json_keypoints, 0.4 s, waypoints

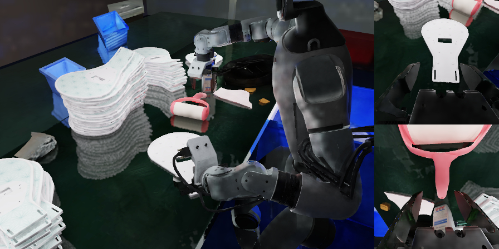R 248 -316 63, -2 5 -100, 97 -26 -3, 63. L 216 123 45, 42 -71 -57, -86 -51 1, 82. Camera 146 632 521, 14 -83 -54, -99 -17 0
{"right": {"points": [251.2, -321.4, 182.9, 208.3, -305.0, 64.4, 288.7, -326.2, 61.6]}, "left": {"points": [166.3, 207.2, 113.5, 172.5, 96.5, 45.0, 259.9, 148.7, 44.1]}}

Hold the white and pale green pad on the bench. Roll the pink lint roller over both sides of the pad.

{"right": {"points": [255.6, -325.0, 178.4, 214.3, -315.2, 59.0, 294.4, -331.6, 57.9]}, "left": {"points": [164.3, 207.7, 99.8, 168.7, 93.3, 37.4, 257.9, 142.3, 36.9]}}
